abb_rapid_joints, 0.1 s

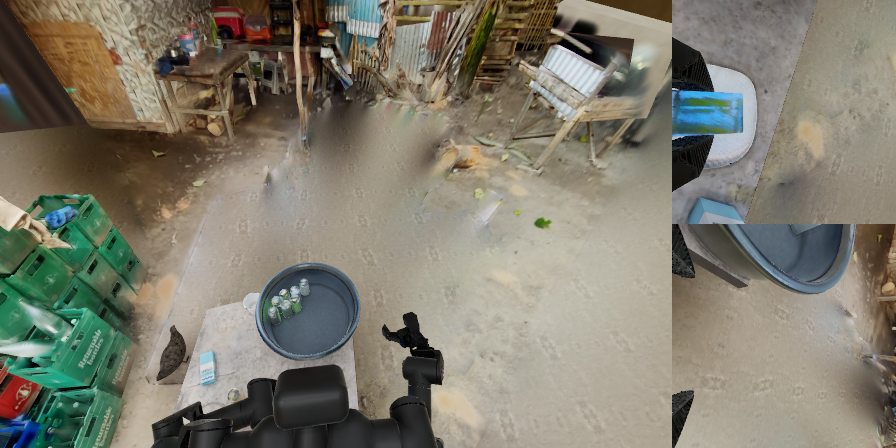R joints 8 -8 -18 -115 11 45 40, 481 -339 198, 78 21 -59, 26 -97 0, 95. L joints -18 47 -69 -135 33 59 7, 198 -13 126, 18 -54 -82, -95 -31 0, 34. Camera -64 -55 1442, 68 -4 -73, -8 -100 -1
T_ROB_R: MoveAbsJ [7.9,-7.6,-18.1,-115.0,10.5,45.5,40.3], vmax, fine, tool0;
T_ROB_R: g_MoveTo 94.6;
T_ROB_L: MoveAbsJ [-17.6,47.2,-68.8,-135.2,33.4,58.5,7.4], vmax, fine, tool0;
T_ROB_L: g_MoveTo 34.0;

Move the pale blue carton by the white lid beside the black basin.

T_ROB_L: MoveAbsJ [-17.7,47.2,-68.6,-135.3,33.4,58.6,7.4], vmax, fine, tool0;
T_ROB_L: g_MoveTo 0.0;
